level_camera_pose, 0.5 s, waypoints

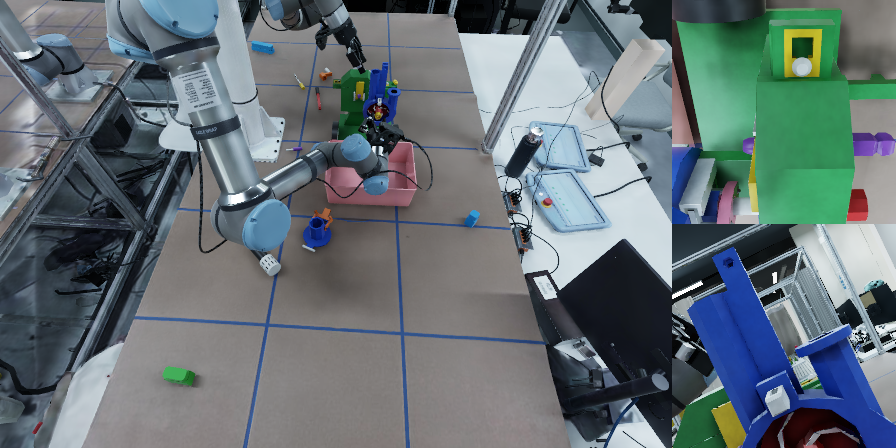R 147 792 1006, 9 -1 100, 89 44 -7, 46. L 97 702 1192, 50 86 -4, 9 0 100, 65. Camera 1012, 0 82 57, 100 0 0
R537698501509499600589544493046 L524676548550586496509500600065

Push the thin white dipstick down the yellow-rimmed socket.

R537698501509499600589544493045 L508673568546589493513501599065
